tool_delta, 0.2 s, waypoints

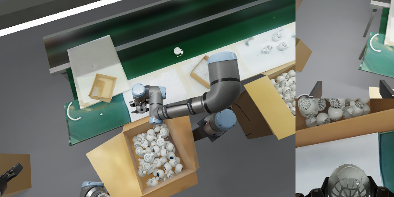R -51 1243 357, 0 100 0, -98 0 -20, 61. L -589 834 -52, -28 87 40, 81 -1 59, 87. Camera 1379, 0 95 31, 100 0 0

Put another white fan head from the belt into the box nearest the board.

R613505501500500501460 L500500500500500500501
